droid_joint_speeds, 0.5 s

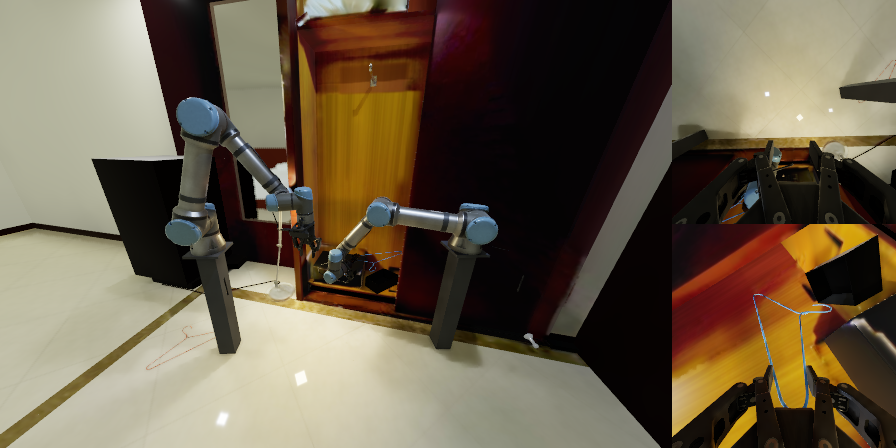R joints -202 -2 57 -59 196 -65, 333 -141 419, 78 -63 -5, 28 41 -87, 52. L joints -171 -108 -125 -36 92 116, -51 155 657, 2 0 -100, 29 96 0, 57. Camera -949 52 1154, 94 -3 -35, -3 -100 1

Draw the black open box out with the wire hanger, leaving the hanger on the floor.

[0.01, 0.09, -0.24, 0.77, 0.04, 0.42, 0.85, 0.00, 0.00, 0.00, 0.00, 0.00, 0.00, 0.35]
